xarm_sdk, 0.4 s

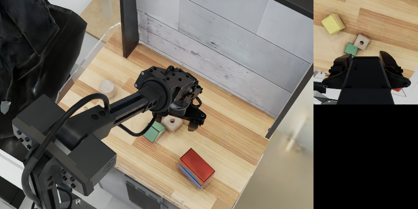R 282 -45 65, 0 1 -100, 22 -97 -1, 51. Camera -1 -171 855, 34 20 -92, 51 -86 0
arm.set_servo_cartesian([282.4, -45.0, 65.4, -179.6, -0.2, 12.9])
arm.set_gripper_position(833)

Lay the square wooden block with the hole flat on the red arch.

arm.set_servo_cartesian([292.7, -30.6, 38.9, -179.5, -0.1, -14.8])
arm.set_gripper_position(842)
